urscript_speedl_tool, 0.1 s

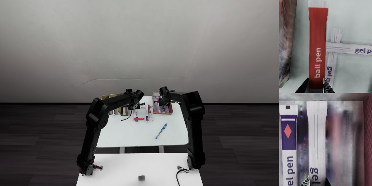R 190 837 558, 2 94 33, 100 0 -5, 17. L -67 785 495, -6 94 34, 99 2 13, 17. Camera 863, -2 77 64, 100 3 0

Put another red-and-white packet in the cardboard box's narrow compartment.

speedl(in_tool([-0.001, 0.001, 0.005, -0.02, -0.02, 0.06]), a=5) # right
rq_move(172) # right
speedl(in_tool([0.116, -0.206, -0.071, -0.05, 0.00, 0.04]), a=5) # left
rq_move(248) # left
